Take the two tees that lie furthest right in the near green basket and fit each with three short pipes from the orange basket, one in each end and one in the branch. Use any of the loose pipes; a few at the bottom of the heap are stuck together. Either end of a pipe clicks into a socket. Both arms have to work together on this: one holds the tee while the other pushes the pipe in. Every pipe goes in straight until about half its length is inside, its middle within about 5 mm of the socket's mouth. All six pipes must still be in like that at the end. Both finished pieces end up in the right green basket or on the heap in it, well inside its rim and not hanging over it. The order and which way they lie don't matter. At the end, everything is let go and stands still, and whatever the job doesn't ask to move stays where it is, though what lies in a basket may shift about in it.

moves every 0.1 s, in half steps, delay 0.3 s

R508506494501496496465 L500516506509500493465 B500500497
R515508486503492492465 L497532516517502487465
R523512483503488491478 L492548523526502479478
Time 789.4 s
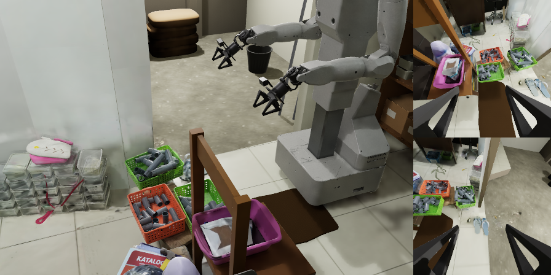C534 R514711740425563482467487593089e659676782 L558707607428562470471513595089e699676661 E500558

R522512484503488491500 L490554522529502476500
R523512489504488489500 L488556523532502475500
R521512488504488489500 L487556525531504477500
R520510486503488491500 L487556525532504475500
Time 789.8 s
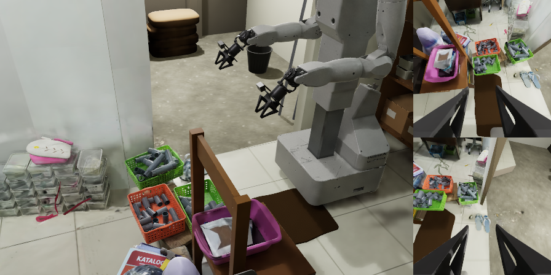C534 R517713738429568479461487591052e658676784 L559715610436574479473505596052e696676659 E500558

R520510486503488491500 L495566521534506469500e486444284
R520510484503488491500 L506580500536502462500e464424268
R520510486503488491500 L511594493542502453500e438410275
R518510485503490491500 L513604498545502448500e415402293
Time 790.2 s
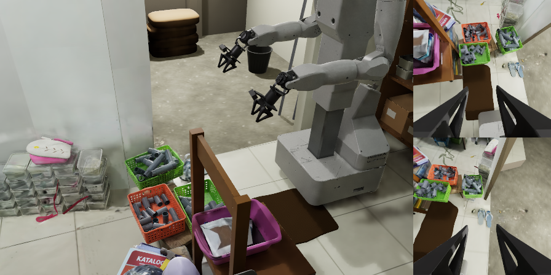C534 R522717736437574476453489588053e657675788 L556724619445583496476489596054e690674650 E500558

R520510486503490491500 L516608495549502445500e391396319
R519508483501488490500 L517610482544498445500e375394347
R517508482501488490500 L515610475542496447500e358394377
R510504489503490492500 L511614474525492453500e366416422
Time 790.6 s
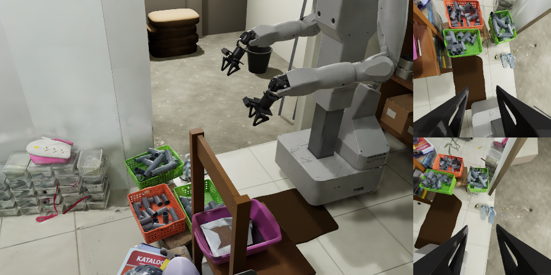C534 R527721733445579474446490584053e656675792 L554734625457589513478476595054e684667629 E500558

R510504491502492494500 L506616477510488459500e374438461
R511504487502492494500 L500618481497486467500e383456496
R505500491501494496500 L493584477493488478500e409466500
R505498491501494496500 L483572488486490487500e424484525
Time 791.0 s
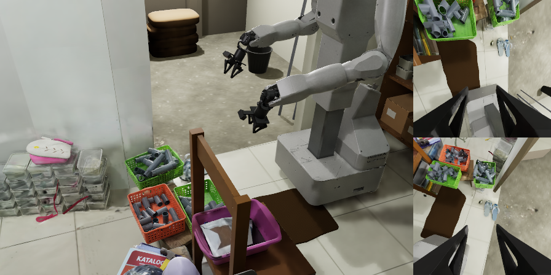C534 R531723730452583471440493579053e654674795 L556747630475593527476467591054e672659617 E500558

R505498491501494496500 L472558514482494496500
R508502490502494494500 L472558539482498498500
R505500491501494496500 L484546547490500499500
R507502492502494494500 L488552547491500497500
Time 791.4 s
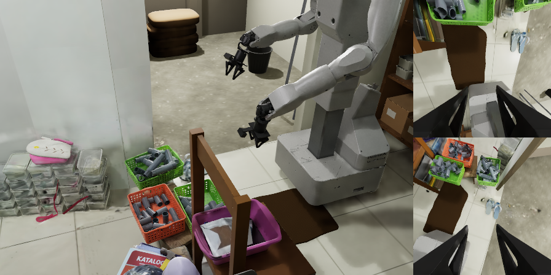C534 R534725729457585470436494577053e653673796 L559765623487597519465478591054e658655618 E500558

R507502492503494492500 L491562533486498497500
R508496490502494494500e410454602 L494566517482496496500e438502582
R512504485503494497500e416464596 L486562529490498499500e426500599
R511514487506492500500e423488581 L479562535
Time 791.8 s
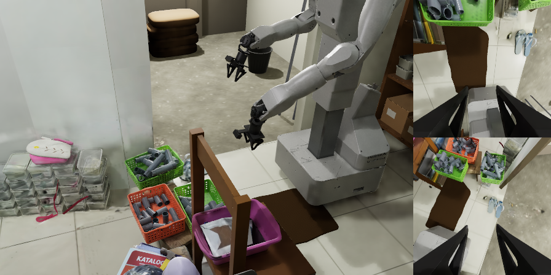C534 R537728727462587469433497574053e649672800 L557775630489599511464486592054e649656630 E500558

R511524487508492501500e428506568 L481566525e440532581
R513534479504490501500 L485570514
R508536475503492503500 L491576514
R518540466502492501500e452540524 L498572506497500503500
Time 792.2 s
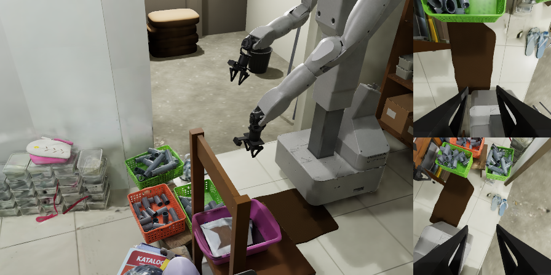C534 R542732723467589470430498571053e640668810 L557786632491599505463492593054e638657644 E500558

R513528475500494500500 L492554506500500500500
R497520484501496504500 L494556506
R498526480502496505500 L496562507499500502500
R503522480e454526518 L492550506499500502500
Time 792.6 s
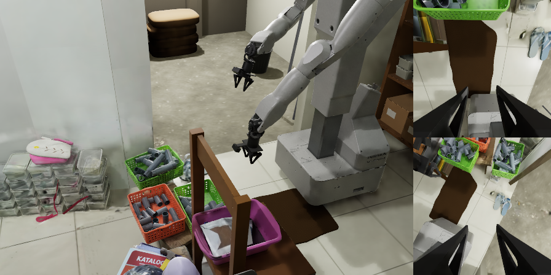C534 R548739717471591470426499567053e631672817 L556797633490599504463493593054e632664653 E500558

R510526476500494500500e457528513 L494556506
R512526472499492502500 L497560508
R498518482 L496550507
R506526477499496502500e460534505 L494556504
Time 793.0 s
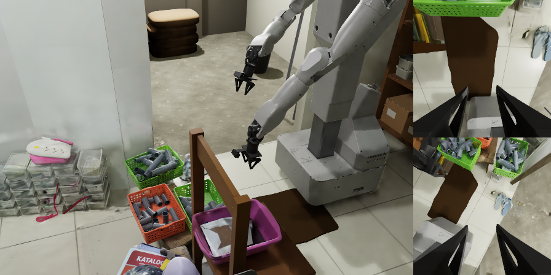C534 R550743715471591471425497566053e624677820 L556806632490599504463493593054e632672653 E500558

R517532470502494501500e452532505 L496562505
R503518478 L496552507
R495518477499496504500 L494558506
R508526471499496502500e461540497 L497562508501500503500
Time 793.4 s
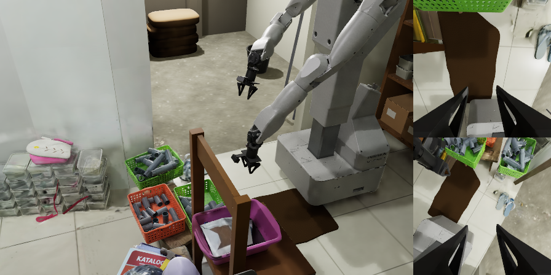C534 R554749711473592471422497563053e619681821 L556814632490599503463493593054e632680653 E500558

R510524478e457528502 L496552505502500501500
R513524475500494500500 L494556506
R502522471499494502500 L497562508
R504522476e463532496 L496552507
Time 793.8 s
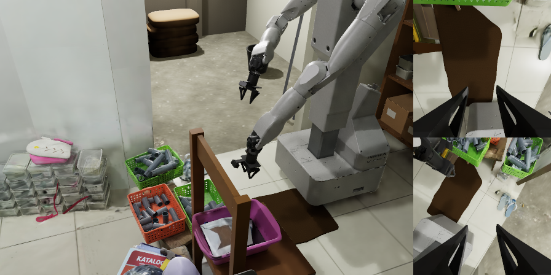C534 R557753707474592471420497560053e613687821 L556822632490599503463493593054e632689653 E500558

R511526474499494502500 L496558507
R515528469499494502500 L497562508
R505522479e465532492 L496552507
R513528481497496501500e465528503 L494556506
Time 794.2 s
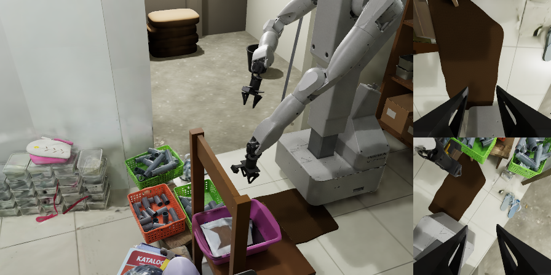C534 R560758703477593471418497557053e607692820 L556830632490599504463493593054e632697653 E500558

R508526482494496506500 L495562509
R494518492495500509500 L496550507
R509530492494498504500e473528510 L496556507
R519538488492498504500e467524510 L497562508
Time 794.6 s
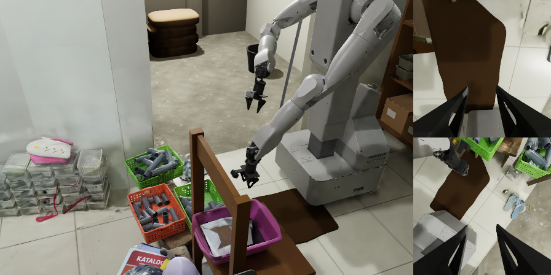C534 R565763700478593471416497555053e602697820 L556839632490599504463493593054e632705653 E500558

R510524491494498504500 L496552507
R499520489494498506500 L494558506
R509528486494498506500e477534505 L496562507
R513526487494498504500e469524504 L496552507
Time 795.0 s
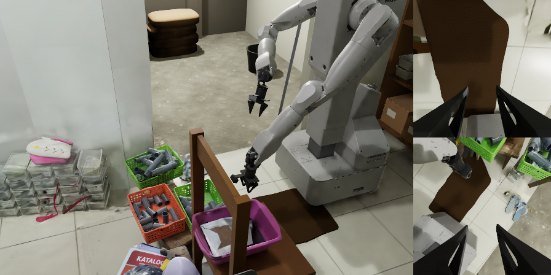C534 R568769699476592468416497554053e599701822 L556847632490599504463493593054e632714653 E500558

R512528489495496502500 L494548506
R503524484491498508500 L494548506
R514536484491498508500 L465530503497500516500
R525544483492496506500e495520496 L436510497495500532500
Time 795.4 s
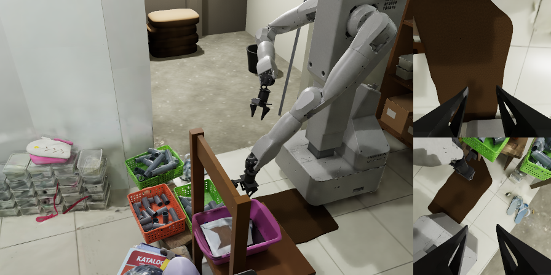C534 R571773698475590465415497553053e596706823 L556855632490599504463493593054e632722653 E500558

R534548486493496502500e496510494 L449494500498500525500e530522455
R518524489 L485484499499500508500
R501512484494498506500 L505470491e575528405
R507516481492498506500 L512446485499500504500e600532395
